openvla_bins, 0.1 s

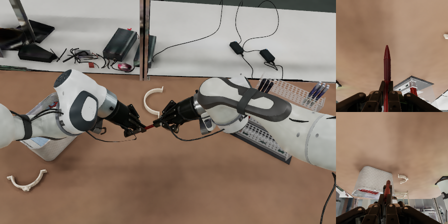R -39 42 941, -82 36 44, 6 83 -56, 8. L -96 62 964, 57 44 70, -6 -82 56, 9. Camera 1097, 9 -57 -82

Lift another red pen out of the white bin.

128 128 128 128 128 128 0 121 125 124 128 128 128 64
